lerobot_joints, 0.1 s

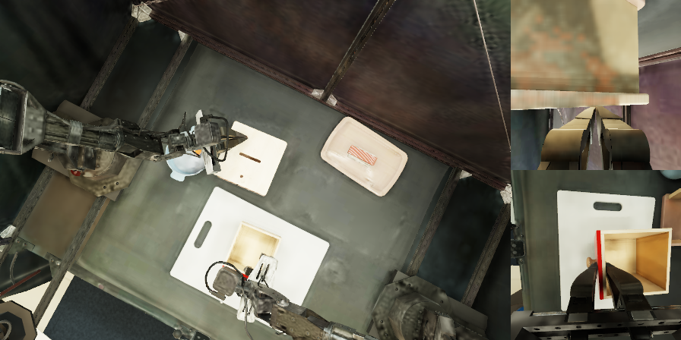R joints 14 11 19 -9 37 16, -90 -21 98, 0 40 -92, 100 8 4, 12. L joints 25 -6 63 -23 -36 13, 209 140 124, 57 -72 -40, 78 63 -1, 0. Camera 76 38 982, 9 4 -100, 46 -89 0
{"right_j1.pos": 13.6, "right_j2.pos": 10.7, "right_j3.pos": 18.7, "right_j4.pos": -9.5, "right_j5.pos": 37.1, "right_j6.pos": 15.6, "right_grip.pos": 20, "left_j1.pos": 24.7, "left_j2.pos": -5.9, "left_j3.pos": 62.9, "left_j4.pos": -22.7, "left_j5.pos": -35.7, "left_j6.pos": 12.9, "left_grip.pos": 0}

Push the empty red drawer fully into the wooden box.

{"right_j1.pos": 8.5, "right_j2.pos": 18.9, "right_j3.pos": 4.9, "right_j4.pos": -2.9, "right_j5.pos": 40.1, "right_j6.pos": 7.1, "right_grip.pos": 0, "left_j1.pos": 24.4, "left_j2.pos": -3.0, "left_j3.pos": 64.2, "left_j4.pos": -21.6, "left_j5.pos": -38.9, "left_j6.pos": 11.1, "left_grip.pos": 0}
